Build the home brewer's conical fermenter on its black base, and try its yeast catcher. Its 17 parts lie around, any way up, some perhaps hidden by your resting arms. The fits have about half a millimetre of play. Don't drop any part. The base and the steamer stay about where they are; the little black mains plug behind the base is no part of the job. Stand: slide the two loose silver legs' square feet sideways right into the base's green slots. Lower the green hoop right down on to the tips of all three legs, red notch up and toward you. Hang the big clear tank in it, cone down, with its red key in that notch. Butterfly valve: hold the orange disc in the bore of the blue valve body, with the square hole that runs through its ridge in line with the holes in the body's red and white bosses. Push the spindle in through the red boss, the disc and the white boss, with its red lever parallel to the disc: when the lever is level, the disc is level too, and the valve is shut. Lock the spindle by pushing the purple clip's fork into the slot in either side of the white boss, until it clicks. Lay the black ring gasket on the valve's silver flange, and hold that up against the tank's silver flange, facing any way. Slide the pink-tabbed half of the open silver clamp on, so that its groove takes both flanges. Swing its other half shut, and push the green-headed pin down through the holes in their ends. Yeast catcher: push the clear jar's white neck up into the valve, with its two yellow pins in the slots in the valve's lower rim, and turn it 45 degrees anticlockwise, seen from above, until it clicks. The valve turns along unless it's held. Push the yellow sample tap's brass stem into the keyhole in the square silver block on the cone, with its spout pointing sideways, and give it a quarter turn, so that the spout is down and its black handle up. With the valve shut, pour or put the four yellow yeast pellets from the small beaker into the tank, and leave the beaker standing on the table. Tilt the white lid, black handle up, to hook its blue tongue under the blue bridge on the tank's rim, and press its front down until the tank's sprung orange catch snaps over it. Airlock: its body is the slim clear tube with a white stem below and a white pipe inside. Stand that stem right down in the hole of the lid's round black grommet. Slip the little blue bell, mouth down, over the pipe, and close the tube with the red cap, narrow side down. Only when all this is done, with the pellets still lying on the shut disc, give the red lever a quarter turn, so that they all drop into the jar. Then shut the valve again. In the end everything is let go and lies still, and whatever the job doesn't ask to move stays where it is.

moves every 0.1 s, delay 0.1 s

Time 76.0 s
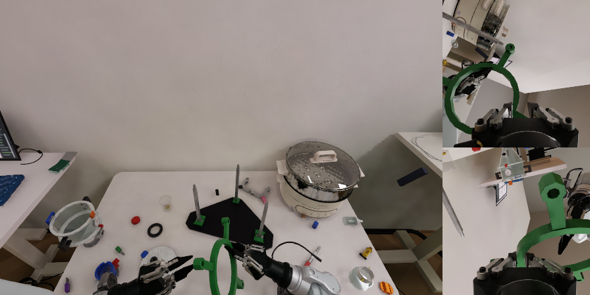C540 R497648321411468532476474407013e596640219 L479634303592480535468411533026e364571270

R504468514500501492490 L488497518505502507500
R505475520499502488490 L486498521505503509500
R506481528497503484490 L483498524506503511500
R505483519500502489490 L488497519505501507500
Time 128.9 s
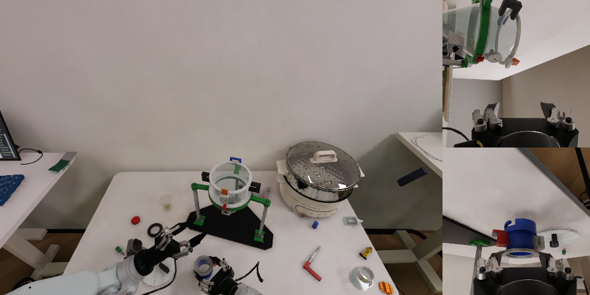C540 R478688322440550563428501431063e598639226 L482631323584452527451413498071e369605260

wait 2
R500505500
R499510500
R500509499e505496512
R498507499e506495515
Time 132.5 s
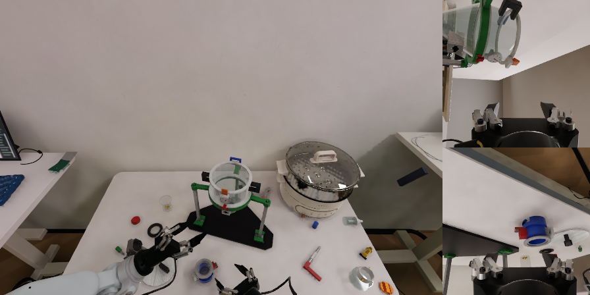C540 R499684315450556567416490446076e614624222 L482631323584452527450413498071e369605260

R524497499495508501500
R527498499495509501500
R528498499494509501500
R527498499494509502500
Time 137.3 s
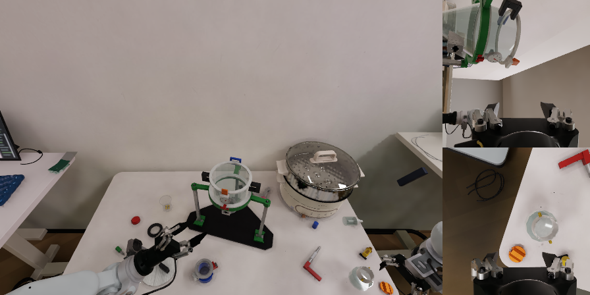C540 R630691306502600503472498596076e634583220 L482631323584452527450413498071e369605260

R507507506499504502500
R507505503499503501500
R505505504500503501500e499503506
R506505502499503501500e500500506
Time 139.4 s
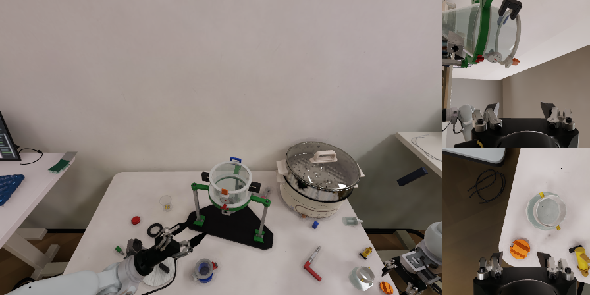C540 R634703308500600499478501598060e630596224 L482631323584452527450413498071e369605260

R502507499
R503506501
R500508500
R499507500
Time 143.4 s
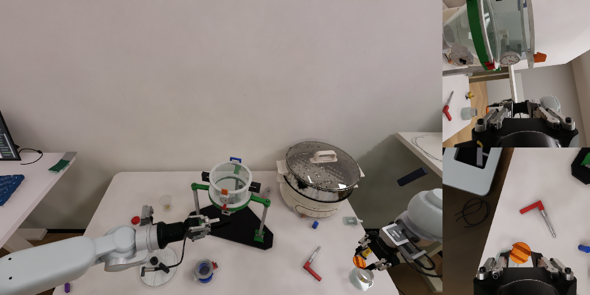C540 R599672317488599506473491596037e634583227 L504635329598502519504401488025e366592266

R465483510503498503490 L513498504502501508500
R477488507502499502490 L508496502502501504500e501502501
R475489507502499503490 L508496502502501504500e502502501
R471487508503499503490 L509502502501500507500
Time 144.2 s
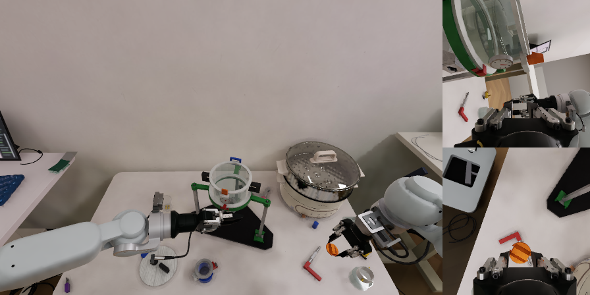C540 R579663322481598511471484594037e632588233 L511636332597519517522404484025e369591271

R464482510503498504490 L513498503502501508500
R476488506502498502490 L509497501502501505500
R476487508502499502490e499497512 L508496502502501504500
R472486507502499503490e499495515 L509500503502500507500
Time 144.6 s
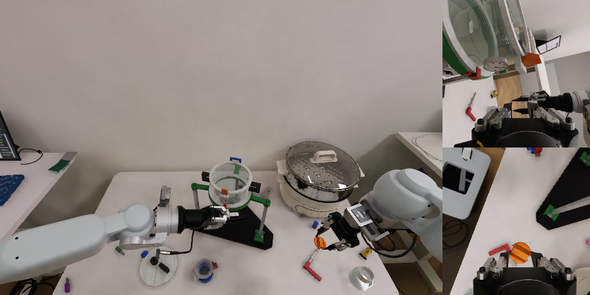C540 R568658325477597513470481594037e631592238 L515636333595527517530407481025e370589274

R468481510503498503490 L513498503502501508500
R466481510504498503490 L509496501501501504500
R463481509503498504490 L503497501
R465482508503498504490e495499520
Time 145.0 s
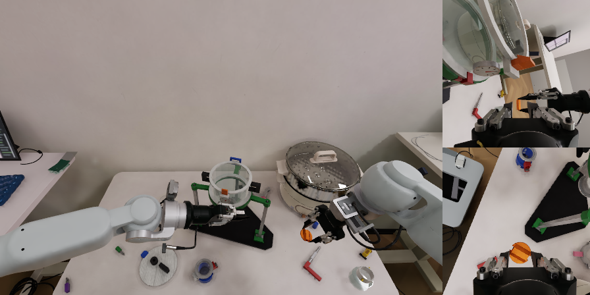C540 R556651328473595515469476592037e629592244 L518635333593533517536409480025e372589277

R467483509503498504490e496494520
R470484508503498502490
R469484509503498503490
R468485507502498503490
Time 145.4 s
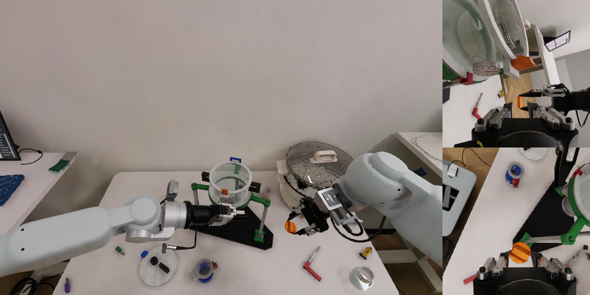C540 R544645332469593518468472591037e627592251 L518635333593533517536409480025e372589277

R479490504e498489514
R482493504502498502490e500485511
R488494505
R486494504501499501490
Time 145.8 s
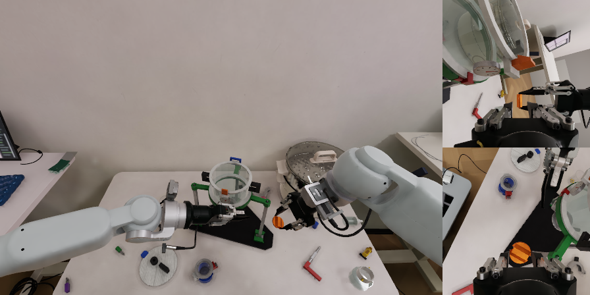C540 R537643334467592519468469590037e625591257 L518635333593533517536409480025e372589277

R486495502
R489497502501500501490e500489506
R491497503e502486505
R495497502501500500490
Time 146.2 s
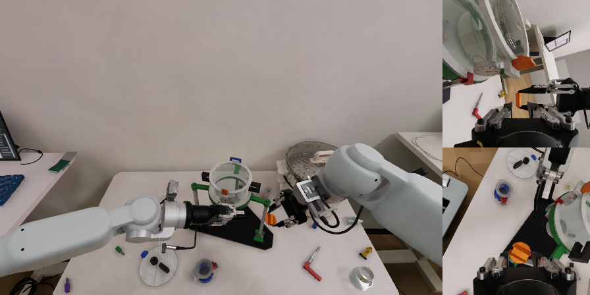C540 R532642335465592520467468589037e624590260 L518635333593533517536409480025e372589277

R494496503
R492497502500500501490
R493498501e501491503
R497499501e502490501
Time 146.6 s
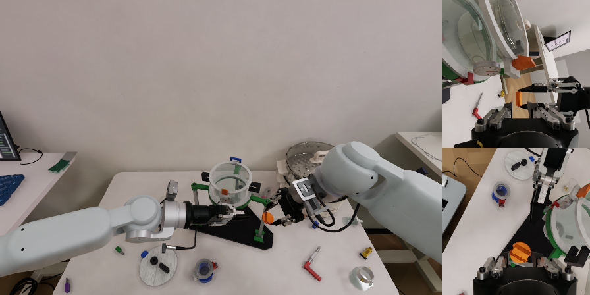C540 R529640335464591520467468589037e624588262 L518635333593533517536409480025e372589277

R502499501
R502499501
hold
hold
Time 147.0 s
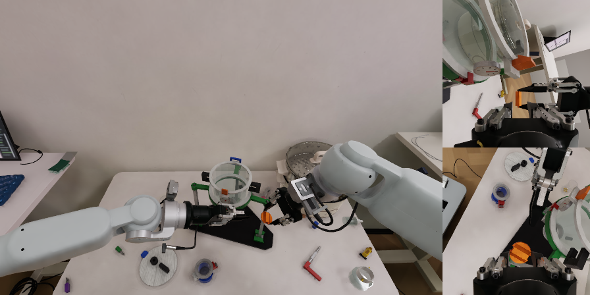C540 R529640335464591520468468589037e624586262 L518635333593533517536409480025e373589278

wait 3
L508503501
L514505502
L514505501
L510506502
L509505503
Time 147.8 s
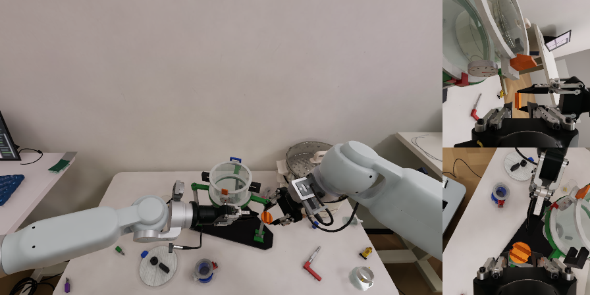C540 R529640335464591520468468589037e624586262 L523637334593533517536409480025e375590280

L509505501500500501500
L506503501
L506502500
L507502501
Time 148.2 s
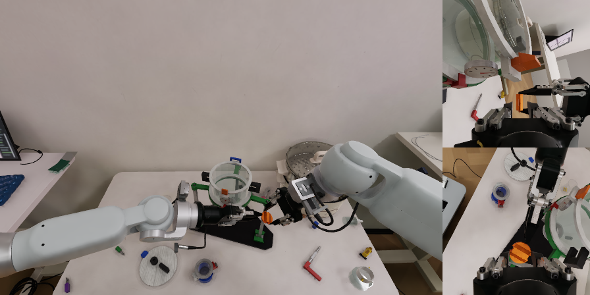C540 R529640335464591520468468589037e624586262 L525638335593534517537409480025e377592282

L508503501
L507503501
L503503501
L501501500
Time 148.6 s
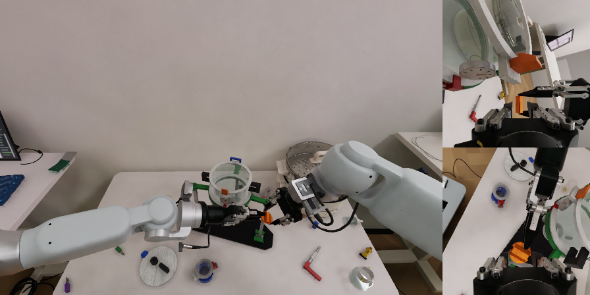C540 R529640335464591520468468589037e624586262 L527639335593534517537409480025e379592283

hold
hold
hold
L501501499500500500475
L501500499500500500475
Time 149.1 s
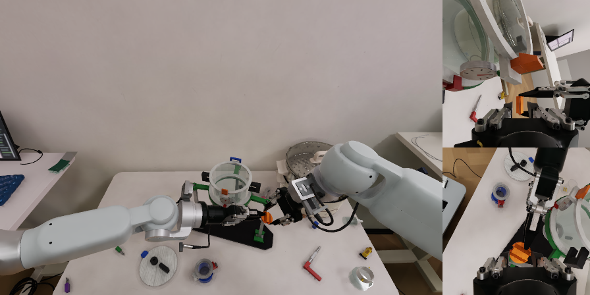C540 R529640335464591520468468589037e624586262 L527639335593534517537409480009e379592283

L501500499500500500484
hold
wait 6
R500500500501500500514
R500500500501500500514
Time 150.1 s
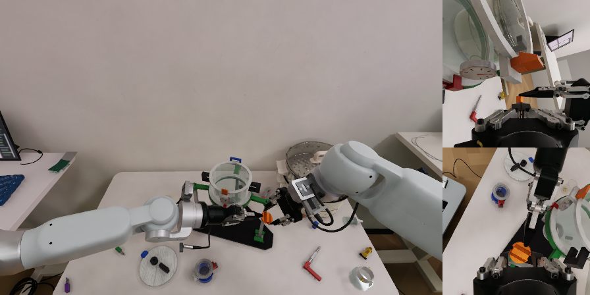C540 R529640335464591520468467589037e624586262 L528639335593534517537409480002e379593283

R500500501500499501512
hold
hold
hold
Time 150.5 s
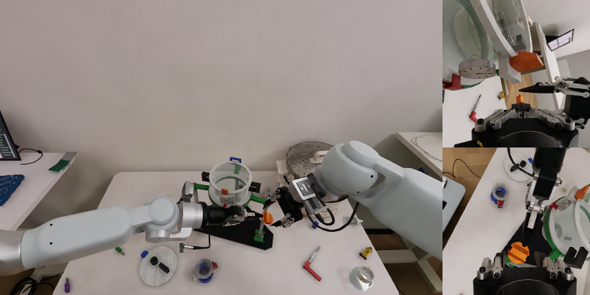C540 R529640336464591520467467589049e625585261 L528639335593534517537409480002e379593283

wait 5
R505487497
R510474494
R513464496
R513464496
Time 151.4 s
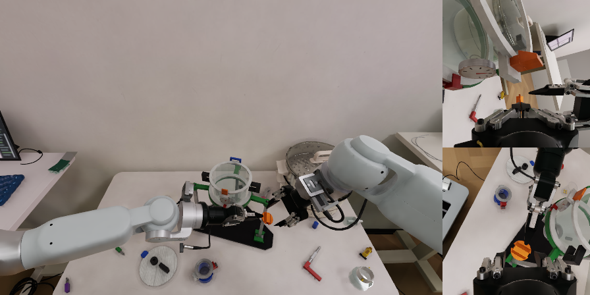C540 R532633333463591519467468589049e626583260 L528639335593534517537409480002e379593283

R508477499e506483494
R503490501e503487497
R502498501
hold
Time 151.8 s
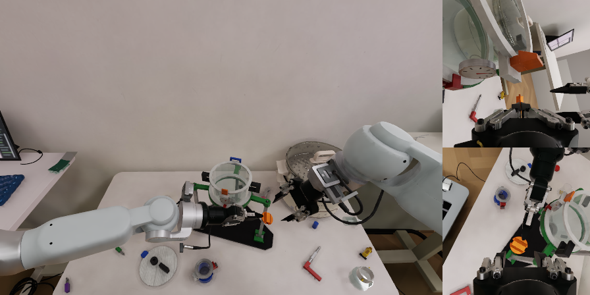C540 R534628333463591520467467589049e627579258 L528639335593534517537409480002e379593283

hold
hold
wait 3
R505510498501493498484 L493507498502503504498
R511520496502485496484 L487513495505506509498
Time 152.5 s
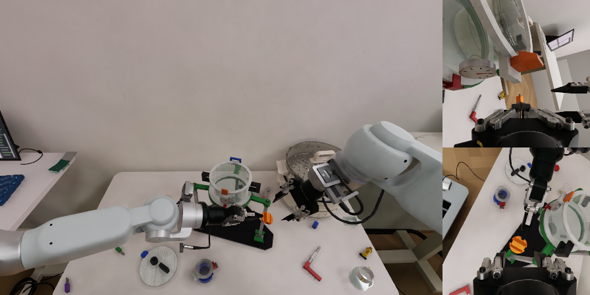C540 R534628332463591520463466586046e628579257 L527640334592535515538410478002e379592283

R516527496502483495488 L483515497506507511498
R518528496502483495500 L485513496506507510498
R517528495501483495500e503494493 L484514496506506510498
R517528495501484496500e503493495 L484514495506506510498
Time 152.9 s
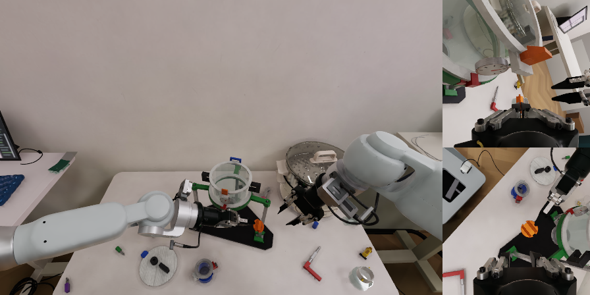C540 R540638330465593513439466572034e628579255 L520647332587548510549419467002e377588283

R518525497502484495500 L485514494506507510498
R518524498502483495500 L485514494506507510498
R516526496502483496500 L484514495506507510498
R516528496502483496500 L484514494506507510498
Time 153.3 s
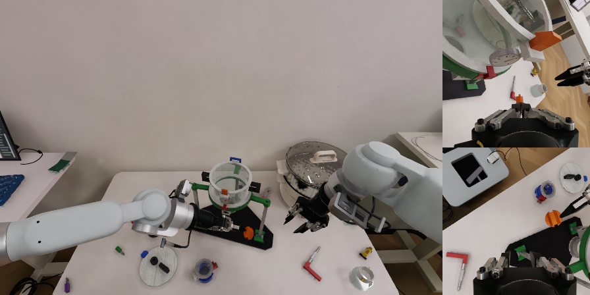C540 R546647329468594509421468552034e629578254 L513653330580560507556430455002e376584284

R517528495501483495500 L485514494506507511498e501481507
R516527495501483495500 L485514494506507511498e502478508
R514527495502483496500e500498502 L485513495506508510498
R514527495502483496500e500498501 L485514493506508510498
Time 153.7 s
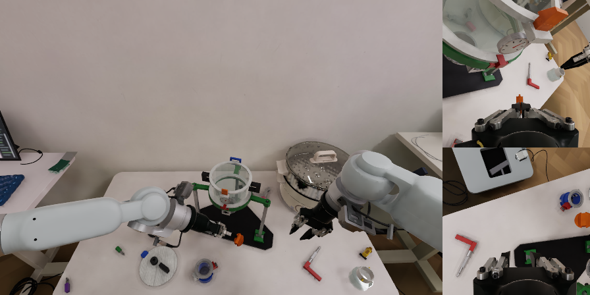C540 R552658327472596504408472528034e629579254 L506660328570571505561443444002e377578286

R517526495502483495500 L486514493506507510498
R516525497502483495500 L487514493506507510498e506479509
R515527494501482495500 L487514493505507510498e508475511
R521524498503480493500e480405536 L485513494506508511498
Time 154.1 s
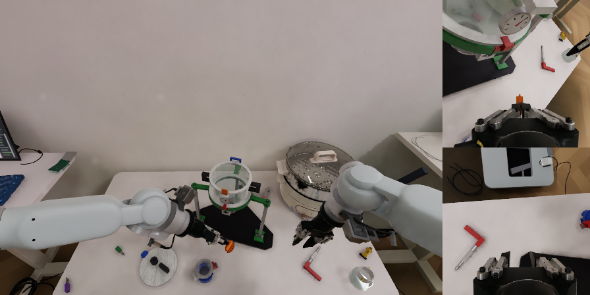C540 R555668324475597500403475507034e628571257 L500666326560580505562457434002e378573287

R529524500505477492500e477417534 L484514494506508511498
R538528499505475490500e476432530 L486514493506507510498
R542529497504474490500e479454524 L486515493506507510498e511478511
R535525497503477491500 L486514492505508510498e514473514
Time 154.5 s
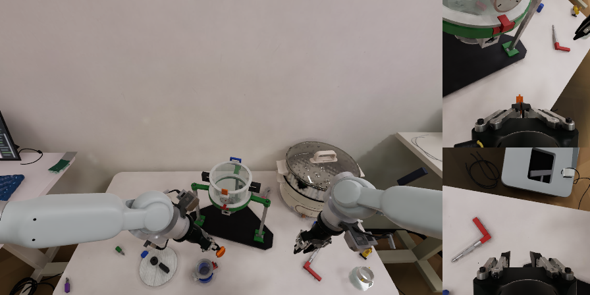C540 R563678323482598500404483477034e623555266 L493672324548587506561472425002e380568290

R522523497503481493500 L483514494506508511498
R515525496502482495500 L483515494506507511498
R513525494501484496500e486492518 L487514492505507509498e516482512
R512522496501487496500e482487521 L490511493504506508498e519477513
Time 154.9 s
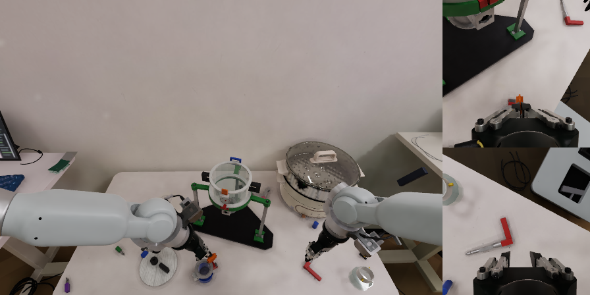C540 R569687322489599500413490452034e620551271 L487678322536593510556487418002e385561294

R513516497502488495500 L489508496504505507498
R507508501501493498500 L495504497502503504498
R504507499500495499500e485488514 L497504498501503503498e514484508
R506508500501494498500e481485518 L497504498502503503498e518479510
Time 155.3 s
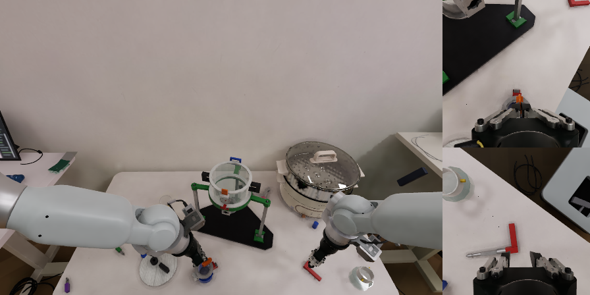C540 R572692321492600500418493443034e615548276 L484681321530595511552494415002e390556297

R508507499501493497500 L494504499502503503498
R506506501501494498500 L494504498502502503498
R504507501501495498500e486493512 L497503498502502503498e514487506
R504508500501495498500e483492515 L498503497501502503498e518485507
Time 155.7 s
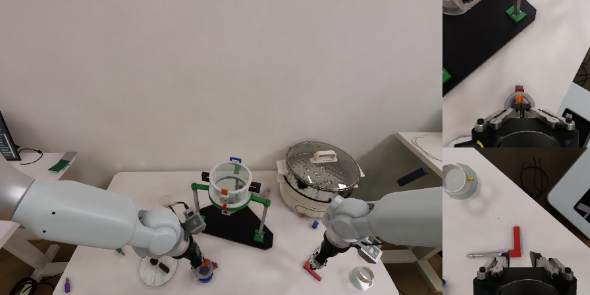C540 R574695321494600501423496436034e611545280 L482683320526596513550498414002e395551300

R505506499500495498500 L496503498501503503498
R504503501500497499500 L497502499
R502501502
hold
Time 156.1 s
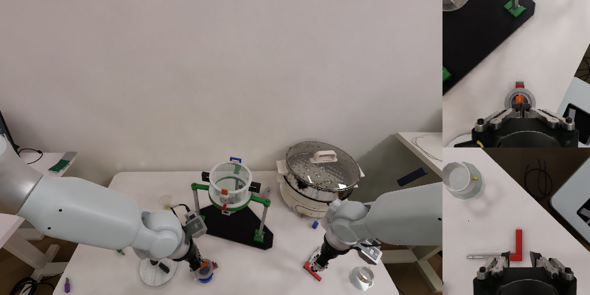C540 R576696320496600501426497433034e607544284 L480684320524596513549500413002e398548301

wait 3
R500509501
R500516500
R500518499500499500500
R499515499
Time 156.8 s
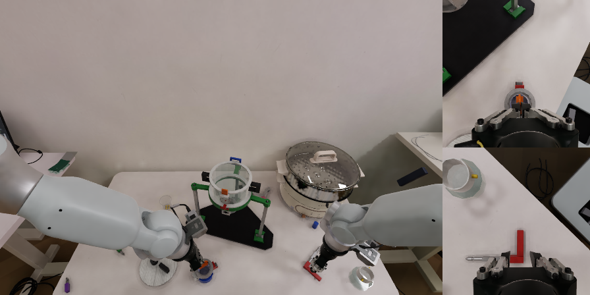C540 R576700321496600501426498432034e607546285 L481684320524596513548500412002e398548301

R500508499
R499506500
R499506501e494501506
R499508501e493502507
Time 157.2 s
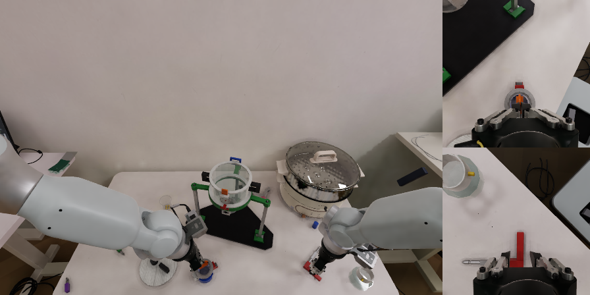C540 R575703321495600502426497432034e606549287 L481684320524596513548500412002e398548301

R501508500
R501509499
R500507499
R499504500
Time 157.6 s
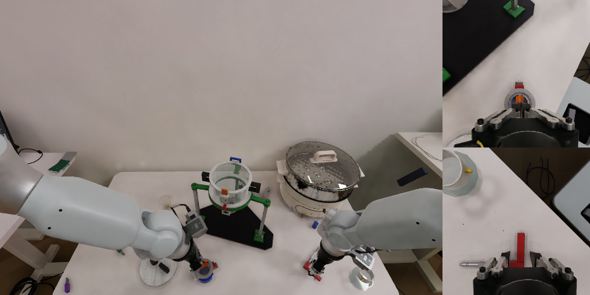C540 R576706320496600501427498432034e604550289 L481684320524596513548500412002e398548301

R499501501
hold
hold
R499500501501500501465
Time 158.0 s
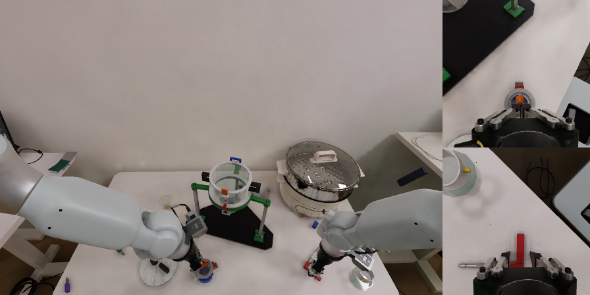C540 R575707320496600501427498432034e604550289 L481684320524596513548500412002e398548301

R499500501501500501465
R500500499500500500476
R500500499500500500488
R500500499500500500488
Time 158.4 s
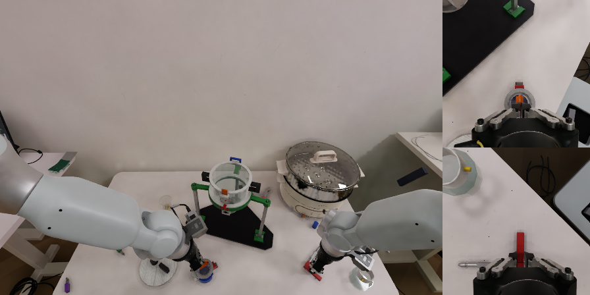C540 R575707321495600502427498432012e604549288 L481684320524596513548500412002e399548302

R500500499500500500488
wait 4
R500485500 L500505500
R500470500 L501509500
R500471505 L499510499
R491473503499502504490 L499510500e510499505
R482472497495504508490 L499511500e512498506
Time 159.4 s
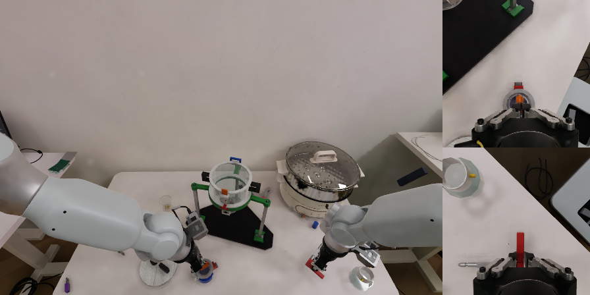C540 R574697319493600500426495433012e606543285 L482687320525596513548500412002e400550303

R484475499496504508490 L498509500
R482477499497505508490e498485495 L498508501
R476477494494506511490e497486496 L499509500500501500498
R480481496495504509490 L499508499
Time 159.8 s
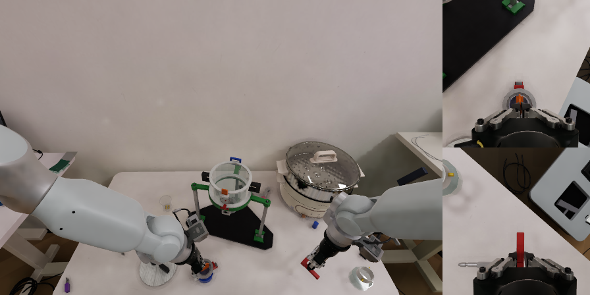C540 R564688316478597492423478440012e607539281 L482690320524596514547501412002e403550304

R481482496495505508490 L498507499
R476480491493507510490 L499507500e507501503
R480483494495505509490e497492499 L499506500e507500503
R480485492494505509490e495492501 L498506500
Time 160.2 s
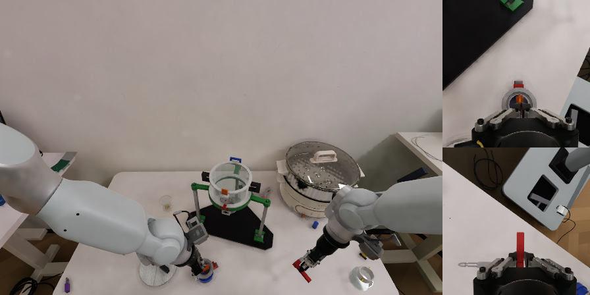C540 R555681313464593487423463448012e608537280 L482692319525596513547500412002e404551305

R478484486492506510490 L498506501
R483487491494505508490 L499505500
R482488489494506508490 L499506499
R476486484491508511490e498498501 L499507500
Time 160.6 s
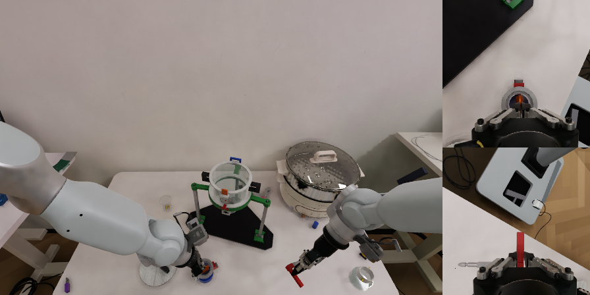C540 R547675308452586481425449458012e608536279 L481693320525596513547500412002e405552305

R483490487493506508490e494496504 L499506500
R486494486493505507490 L499506500
R478490482491507510490 L499507501
R485494485493505507490 L499506500
